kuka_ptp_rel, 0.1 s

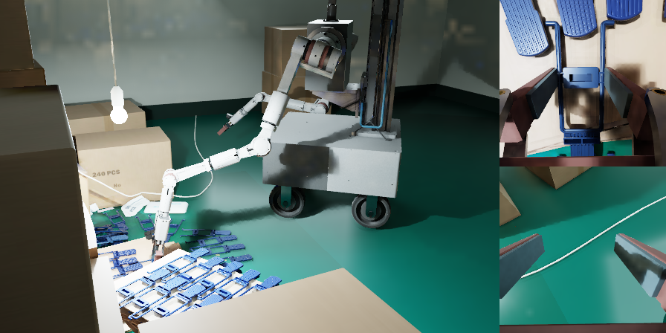R joints 111 -80 -86 -76 16 52 -7, 703 -388 211, 72 2 -69, -1 -100 -4, 78. L joints -107 -67 81 -49 -18 59 -10, 560 771 48, 19 12 -97, 53 -85 0, 55. Torso joints 43. Base. Head 58 49. Camera -191 2133 975, 26 -90 -34, -96 -27 0

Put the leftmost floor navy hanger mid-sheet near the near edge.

L: PTP_REL {A1 -0.62, A2 0.10, A3 0.26, A4 0.98, A5 -0.11, A6 -0.37, A7 0.17}
L: GRIP(43.3)
